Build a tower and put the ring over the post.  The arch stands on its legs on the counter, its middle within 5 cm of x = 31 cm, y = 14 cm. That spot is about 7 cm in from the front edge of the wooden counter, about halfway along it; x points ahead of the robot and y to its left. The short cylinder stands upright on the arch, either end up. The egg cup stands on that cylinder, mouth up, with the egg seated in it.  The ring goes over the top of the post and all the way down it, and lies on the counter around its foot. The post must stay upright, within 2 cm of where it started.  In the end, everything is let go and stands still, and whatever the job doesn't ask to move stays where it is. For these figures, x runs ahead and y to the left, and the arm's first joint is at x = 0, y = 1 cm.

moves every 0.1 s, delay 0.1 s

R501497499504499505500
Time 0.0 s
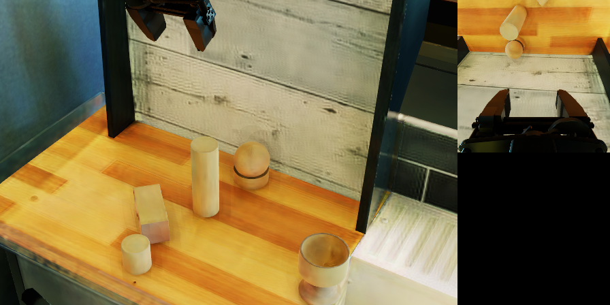C537 R485583414530591529416511553056

R499492501509498511500
R499492499507498509500
R503492497504499503500
R497501486501492501500
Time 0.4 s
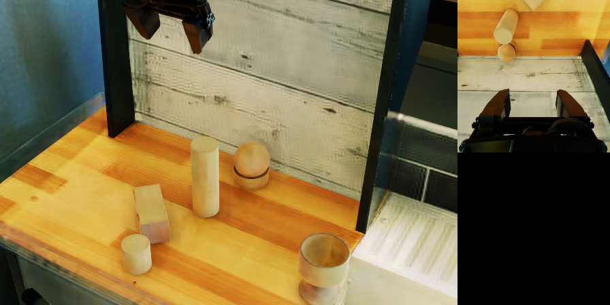C537 R484582413521592534414501551056

R491506476500484502500
R490508470499483503500
R491508471499484502500
R493515475498484501500
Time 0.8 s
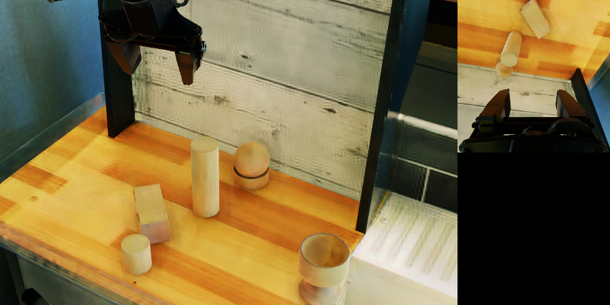C537 R480586404512594533405501533056

R493521479498484501500
R496515489499491501500
R498518493499492501500
R498526494498487501500
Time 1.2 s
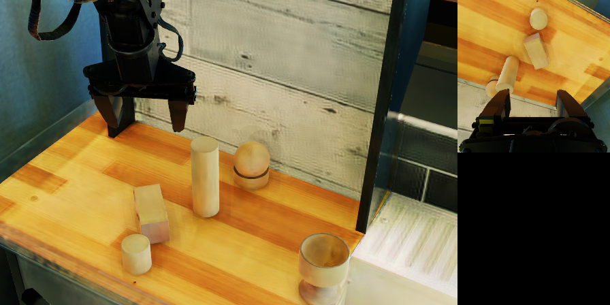C537 R477594394504596528401501512056

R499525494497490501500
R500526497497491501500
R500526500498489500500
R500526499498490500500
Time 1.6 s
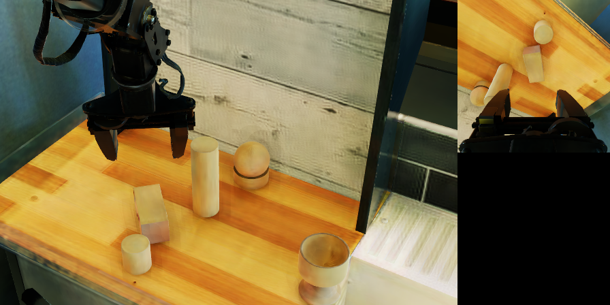C537 R476603391498597526400501490056

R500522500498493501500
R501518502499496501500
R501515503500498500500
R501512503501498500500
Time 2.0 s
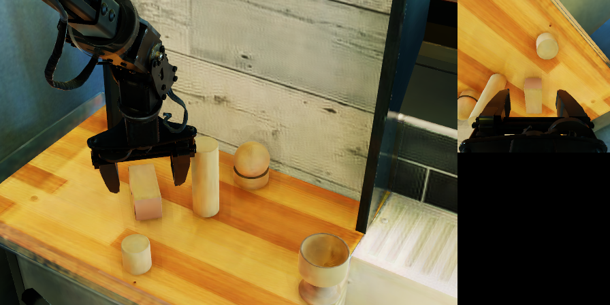C537 R476611390495597522402500479056

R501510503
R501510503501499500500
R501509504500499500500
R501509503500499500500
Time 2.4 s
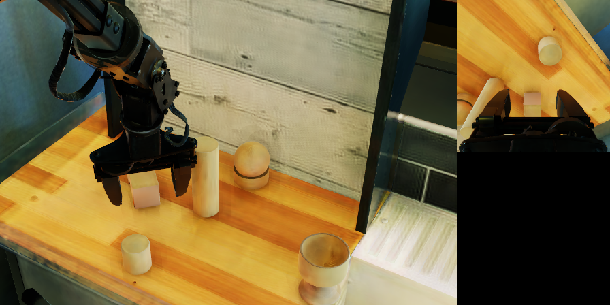C537 R476614390495598521403500476056

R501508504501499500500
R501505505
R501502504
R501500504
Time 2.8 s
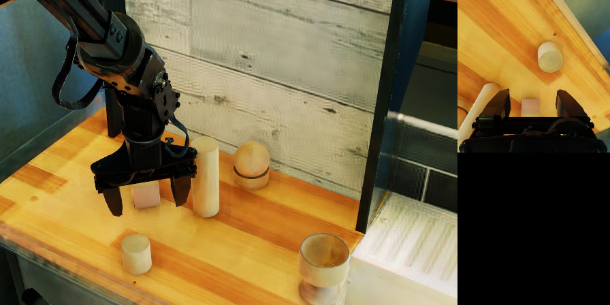C537 R475617390494598519404500473056

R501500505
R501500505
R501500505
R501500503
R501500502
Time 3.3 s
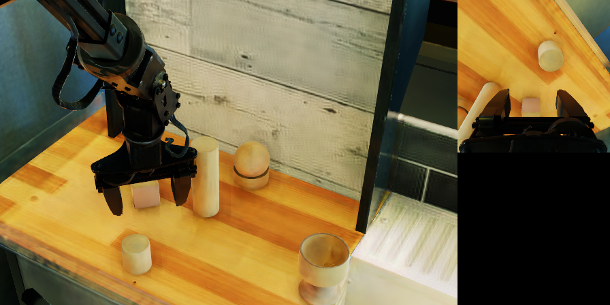C537 R475617390494598520403500474056

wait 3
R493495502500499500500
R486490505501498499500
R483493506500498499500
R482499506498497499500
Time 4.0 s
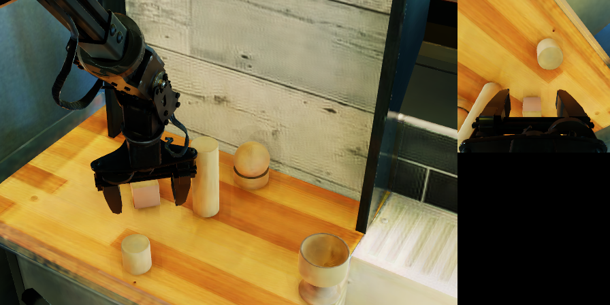C537 R475617391494598521403499477056

R483499508497497499500
R485498511498497499500
R489500518498498499500
R492502522497498499500
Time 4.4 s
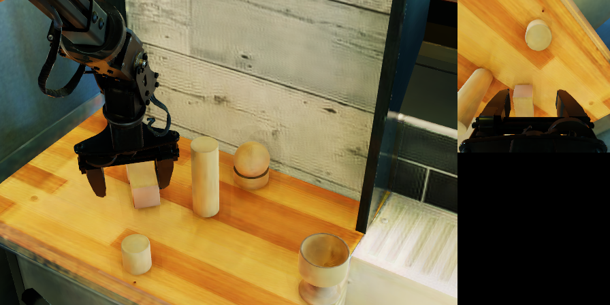C537 R471615396495598520403499477056

R495503515497498499500
R499504511497499498500
R502504511497499498500
R502503512
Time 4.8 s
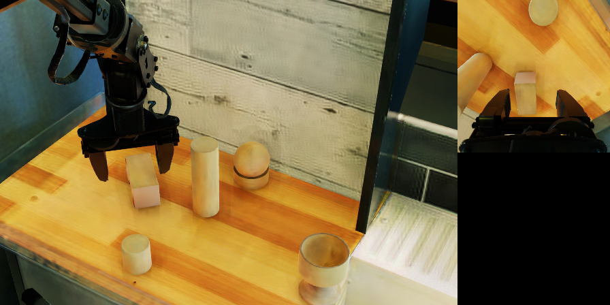C537 R471615402495598518403499477056

R502503508498499499500
R502503507
R503502506
R503502505498500499500
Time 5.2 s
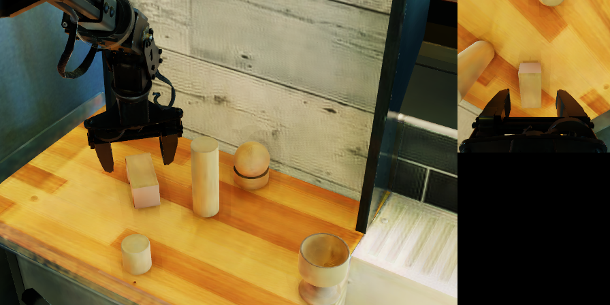C537 R471616407495598517403499476056

R503501505
R502502506
R502501503
hold
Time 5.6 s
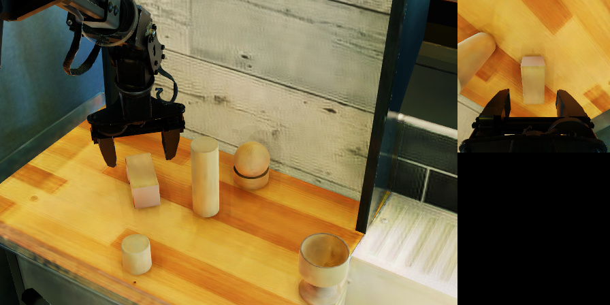C537 R471617409495598517403499476056

hold
hold
hold
hold
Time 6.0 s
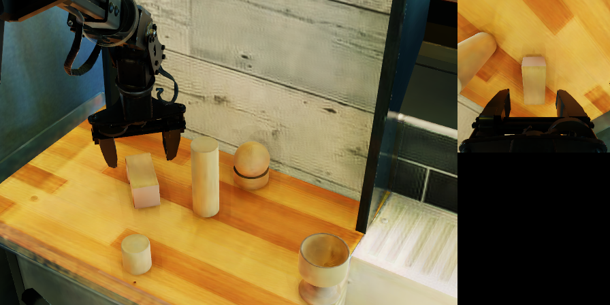C537 R472617409495599516403499476056

hold
hold
R497506501
R493512502500499500500
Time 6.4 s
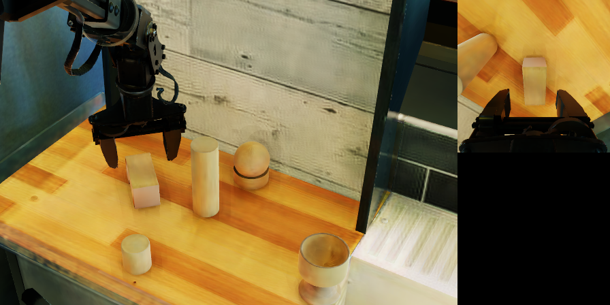C537 R472617409496599516403500476056

R494510502
R496509501
R498509502
R498510501
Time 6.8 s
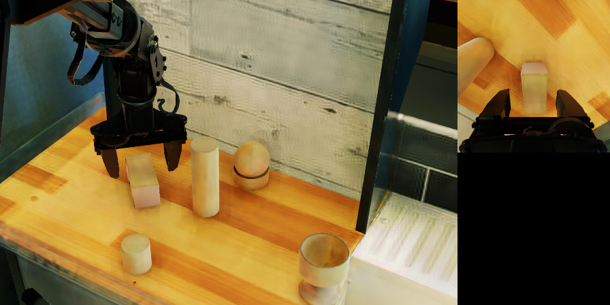C537 R472620409496599514403499477056

R498508501
R498508501501498499500
R498508501
R498507500501497500500
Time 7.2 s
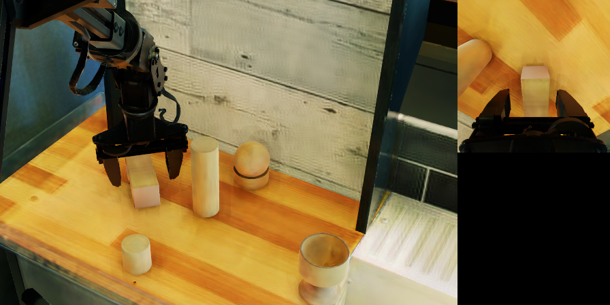C537 R472624409496599515403500477056

R498506500
R497505501
R497503501500500500494
R497502501500499500494
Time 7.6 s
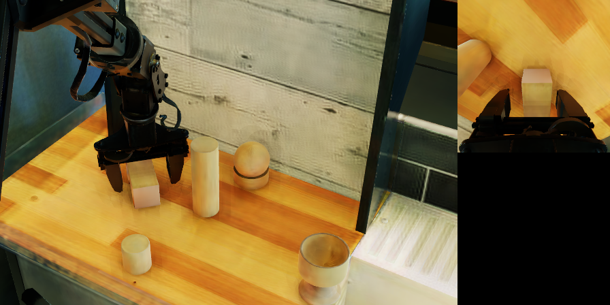C537 R472625409497599515403500475056

R497501500500499500488
R498500501501499500488
R497500501501499500488
R498500501501499500488
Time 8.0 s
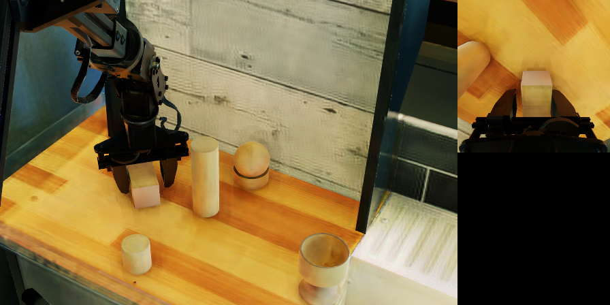C537 R472626409496599514403500475040

R497501501501499500488
R498500500501500500488
R498500500500500500488
R499499501500500500494
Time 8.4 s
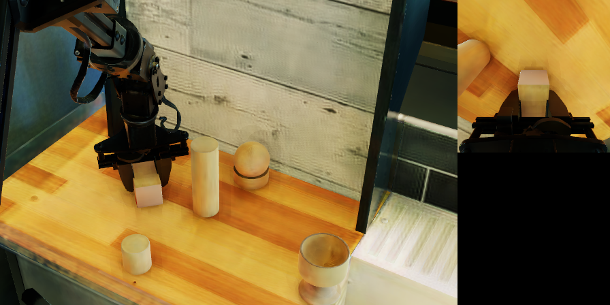C537 R472626409497599515403500475029

R499500501500499500494
R499501499500499500494
R499500499500500500504
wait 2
R499492502501500501500
R498485502
R498482499499501501500
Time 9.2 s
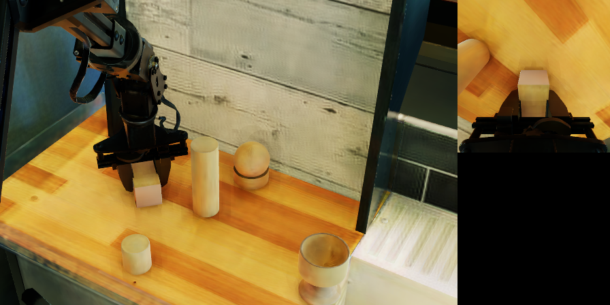C537 R472626409497599515403500475029

R500482496498502500500
R499483491498503499500
R497483487
R494489479499502499500
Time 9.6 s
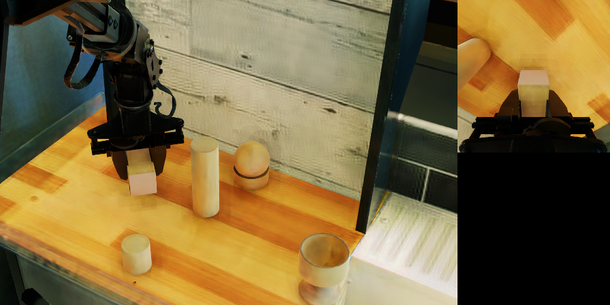C537 R471621408496599514403500477029

R492493475501503499500
R492500477502503500500
R494504481503502501500
R496505485503502501500
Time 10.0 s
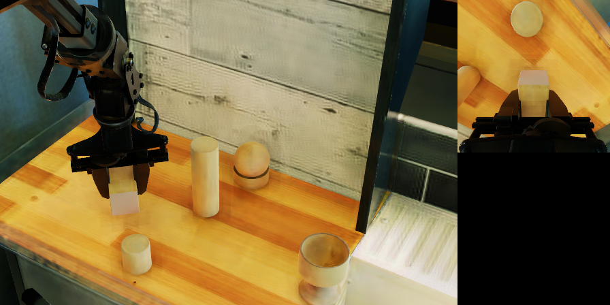C537 R467621398497599514402500480029

R498503490501503501500
R499503495
R500505498
R500506498
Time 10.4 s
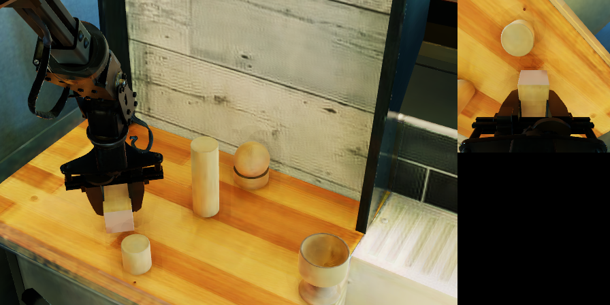C537 R467623395498599516402501481029

R500507497
R500507497
R500509496498502501500
R500508497
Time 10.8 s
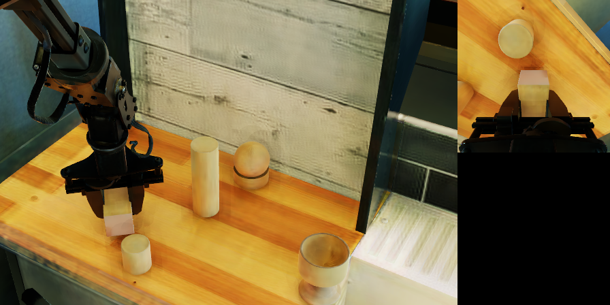C537 R467624395498599517402501482029

R500505497
R500502499
hold
hold
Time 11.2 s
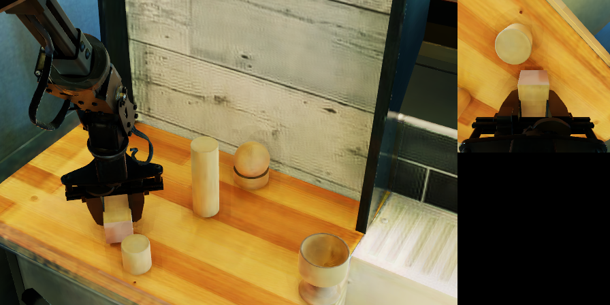C537 R466626395497599516402500482029

hold
hold
R500500499500501500528
R501500499500500500528
R501501499500500500519
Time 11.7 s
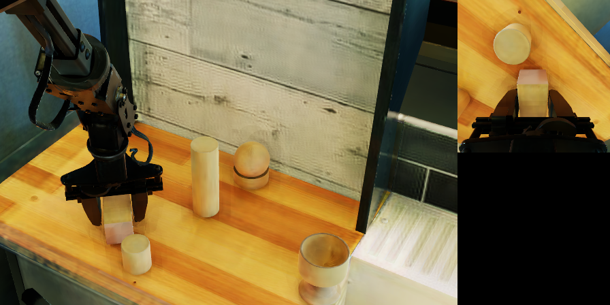C537 R466626395497599516401500483045

hold
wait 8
R499493501
R499487501501501501500
R500481502501499500500
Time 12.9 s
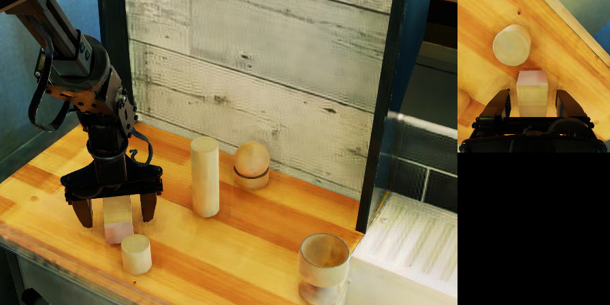C537 R466626394497599516401500483056

R501479501500498499500
R505476499499502499500
R509474497498507499500
R512477492498507498500
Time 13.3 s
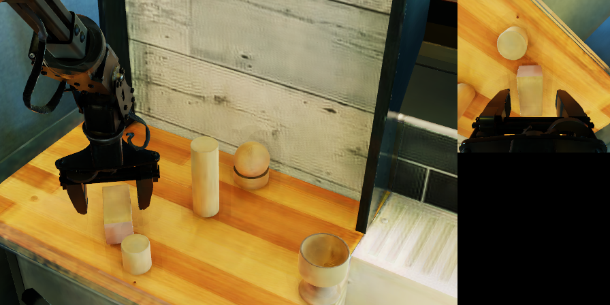C537 R466619393496599513401498486056

R512481487498506498500
R515488480496508498500
R515494477495508499500
R514497480496507499500
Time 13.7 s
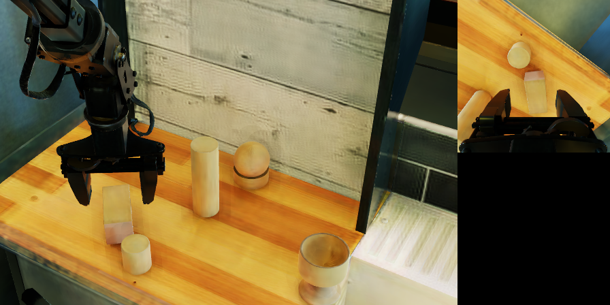C537 R469614387498600509400499495056

R513496484497506499500
R510501488498504499500
R508504492498504499500
R507505493498503499500
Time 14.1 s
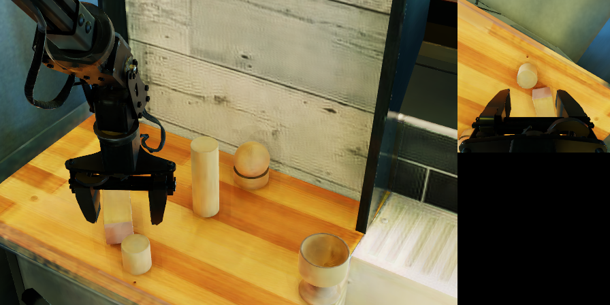C537 R471614381499600505400498502056

R507505495
R506504496499501499500
R505504498499501499500
R504506499499501499500
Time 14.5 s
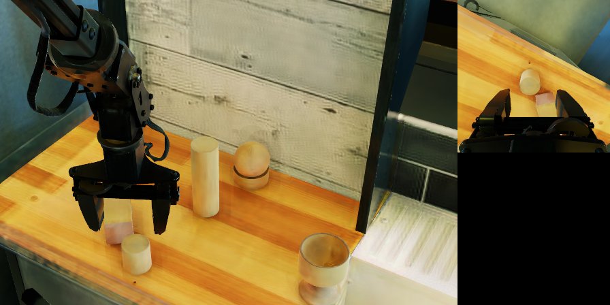C537 R472615380499600504400499505056

R504508498498502499500
R504505498
R504502499
R504501499
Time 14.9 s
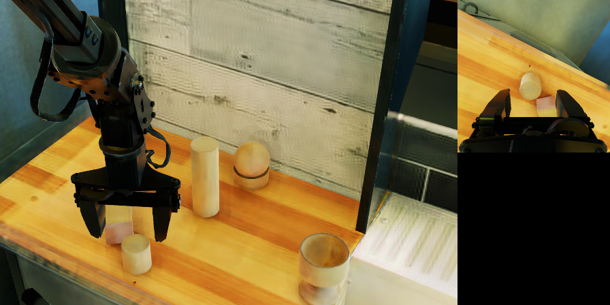C537 R472617379499600502400499506056

R503500500
R503500500
R504500500
R503500500
hold
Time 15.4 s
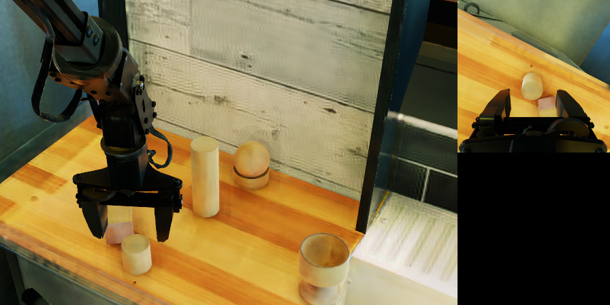C537 R473617379499600502400499506056

hold
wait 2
R500507500500499500500
R500513500
R500514498500498500500
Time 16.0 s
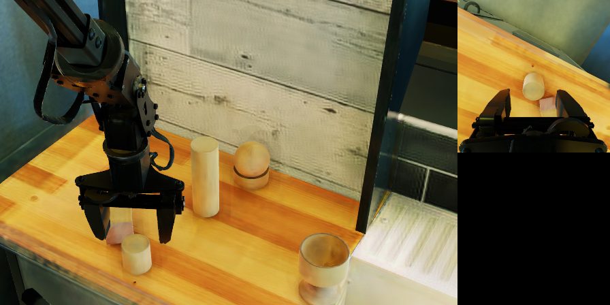C537 R474619380500600503400500507056

R499512498
R499510499
R500509499
R500509499
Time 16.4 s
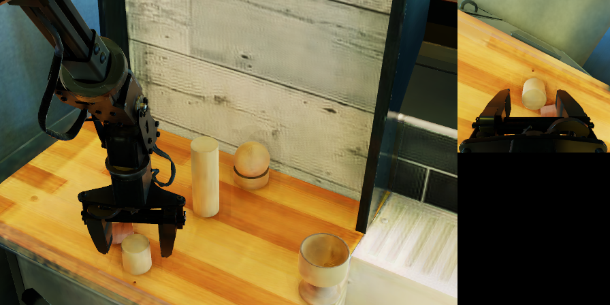C537 R474623379500600503400500506056

R500505499
R500505498
R500506499
R500505499499499500494
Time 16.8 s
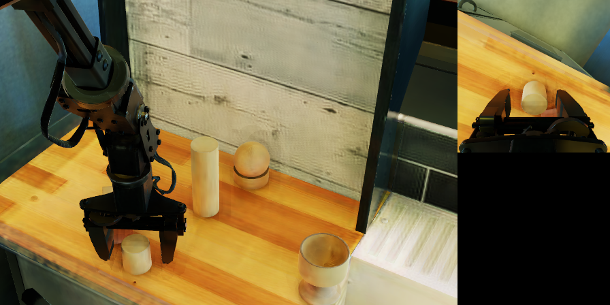C537 R474625379500600503400500506056

R499503499499499500494
R499500500500500500488
R499500500500500500488
R500500500500499500488
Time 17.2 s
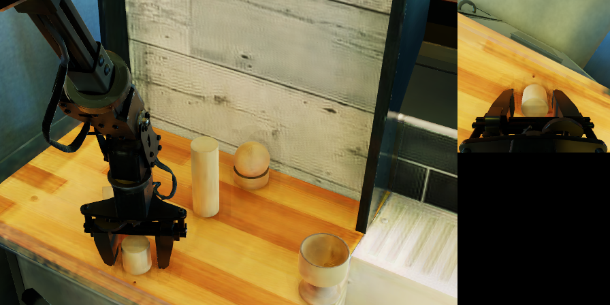C537 R474626379500600502400500506044

R499500500500498500488
R499500500500500500488
R500500500500499500488
R500500500500500500488
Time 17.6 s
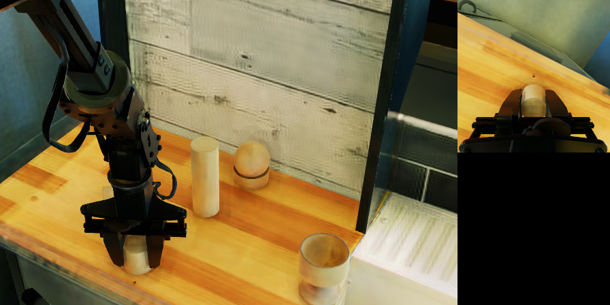C537 R474626379500600502400500506028

R499500500500500500494
R500500500500500500494
R500500500500500500494
R500500500500500500504
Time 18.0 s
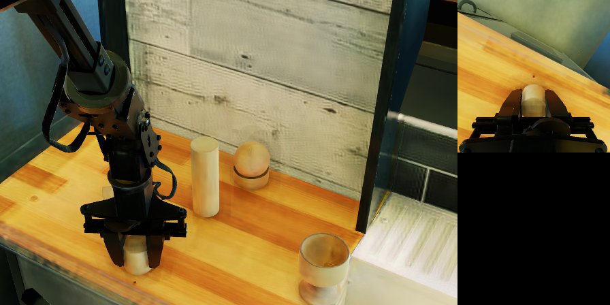C537 R474626379500600502400500506028

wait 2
R500494501
R500487502501500500500
R501482503
R501478505503499500500
R496472508503497500500
R492468510502496500500
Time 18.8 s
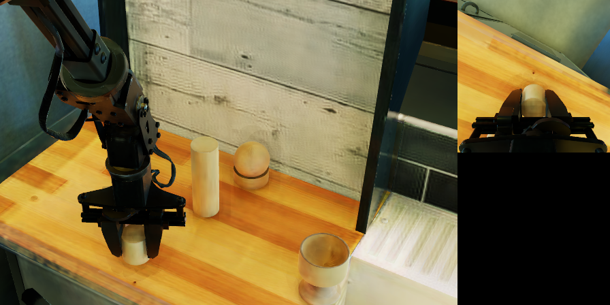C537 R474622379500600501400500505028

R489475515501498500500
R488484518500500500500
R484493523500498500500
R484497525500497500500
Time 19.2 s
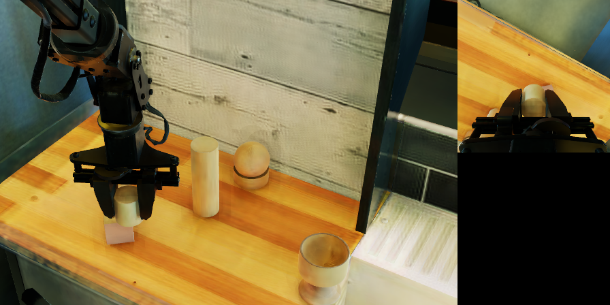C537 R472613384499600502400499504028

R486501520
R488504515500497500500
R491506512
R493506508
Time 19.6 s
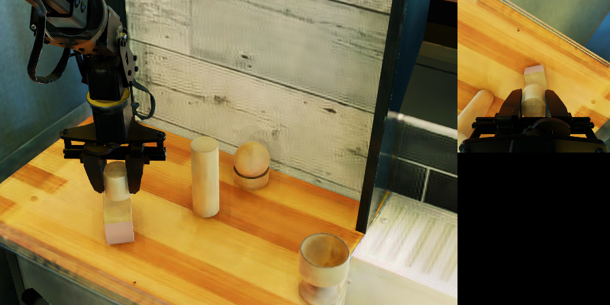C537 R468613392499600503400499502028

R495507504
R497508502
R497508502
R497508503
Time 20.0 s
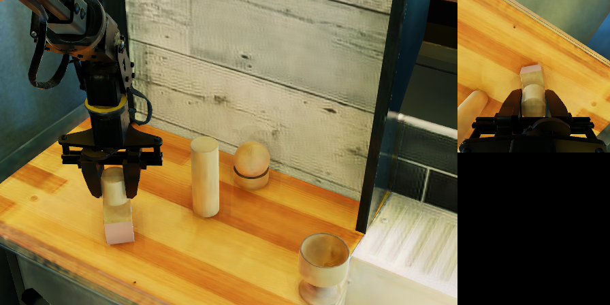C537 R467616393499600501400499501028

R497507503
R497507503
R497504503
R497501502
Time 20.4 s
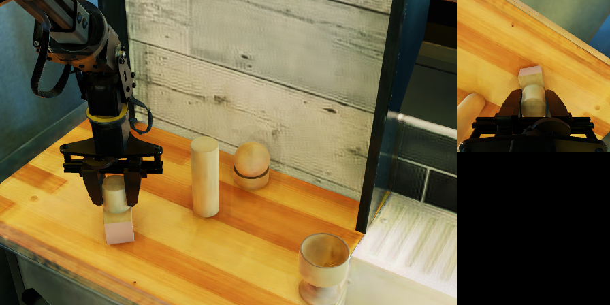C537 R467619393499600501400499501028

R497500502
R498499502
R497500502
R498500502
R498500501
hold
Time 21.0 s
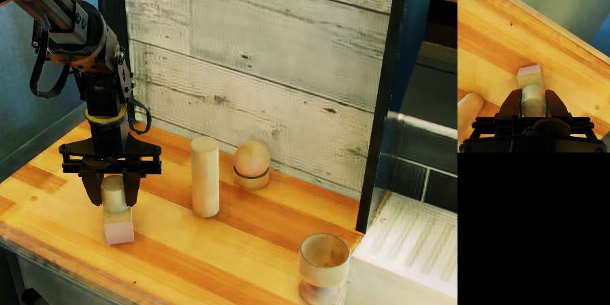C537 R467619393499600501400499501028

hold
hold
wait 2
R500500501501499500528
R500500501501500500528
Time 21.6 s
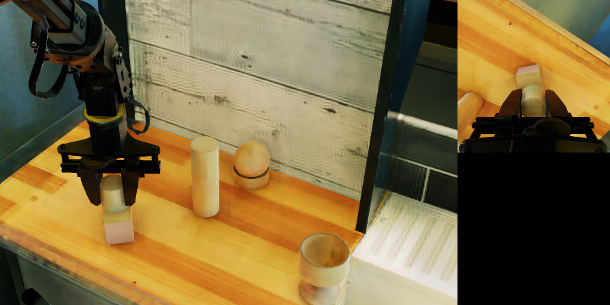C537 R466619393499600501400499501028

R500501499500500500519
hold
hold
hold
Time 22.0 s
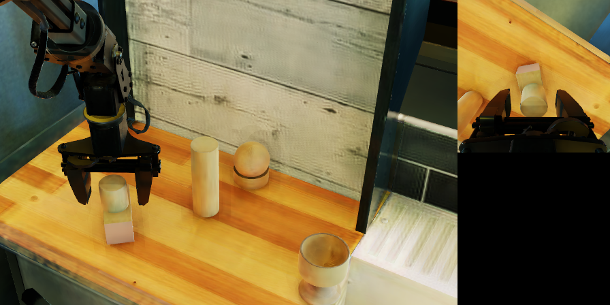C537 R466619394499600502400499501055

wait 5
R500492502
R500485503502500500500
R500479502
R500475501
R508464498500502500500
R516456496500503500500
